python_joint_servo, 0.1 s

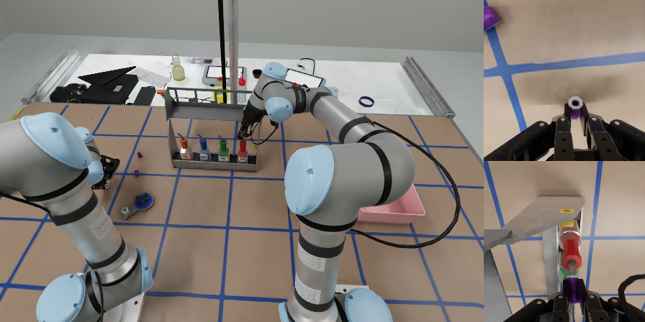R joints 100 -66 83 -112 -71 101, 622 -42 205, 0 35 -94, -100 0 0, 16. L joints -59 -107 -126 -32 96 126, 470 536 28, 1 14 -99, -100 10 0, 16. Camera -110 -63 949, 63 1 -78, 4 -100 1
right.servo_j([1.747, -1.148, 1.443, -1.953, -1.245, 1.761])
right.gripper.move(0.016)
left.servo_j([-1.035, -1.862, -2.191, -0.556, 1.674, 2.202])
left.gripper.move(0.016)

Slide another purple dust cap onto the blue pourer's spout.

right.servo_j([1.746, -1.148, 1.446, -1.952, -1.247, 1.760])
right.gripper.move(0.000)
left.servo_j([-1.175, -1.906, -2.265, -0.303, 1.934, 2.098])
left.gripper.move(0.000)
